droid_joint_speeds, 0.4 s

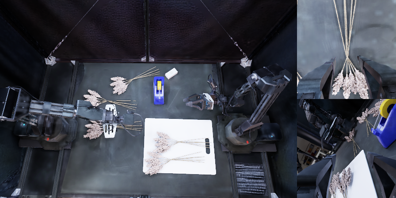R joints -70 18 72 -70 -91 55, 133 -198 121, -1 100 -1, 59 0 -81, 54. L joints 3 -2 36 4 51 -3, 26 163 67, 6 -9 -99, -100 -5 -5, 38. Camera -168 -18 971, 34 1 -94, 2 -100 0

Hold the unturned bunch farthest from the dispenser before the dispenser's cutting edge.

[0.00, 0.00, 0.00, 0.00, 0.00, 0.00, 0.00, 0.00, 0.10, 0.08, 0.01, -0.20, -0.02, 0.31]
